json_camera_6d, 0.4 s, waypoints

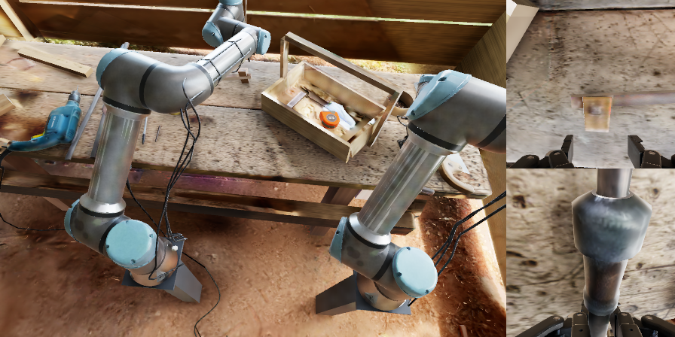R 612 -22 1114, 0 92 38, 98 8 -18, 25. L -50 -470 1240, 8 32 94, -99 -5 10, 62. Camera 963, 2 -50 -86
{"right": {"position": [0.612, -0.022, 1.114], "rotation": [0.193, -0.377, 0.906, 0.981, 0.076, -0.177], "gripper": 0.025}, "left": {"position": [-0.050, -0.470, 1.240], "rotation": [-0.077, 0.947, -0.313, -0.994, -0.047, 0.102], "gripper": 0.062}}

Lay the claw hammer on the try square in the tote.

{"right": {"position": [0.613, -0.037, 1.089], "rotation": [0.198, -0.383, 0.902, 0.980, 0.079, -0.182], "gripper": 0.000}, "left": {"position": [-0.050, -0.470, 1.240], "rotation": [-0.077, 0.947, -0.313, -0.994, -0.047, 0.102], "gripper": 0.062}}
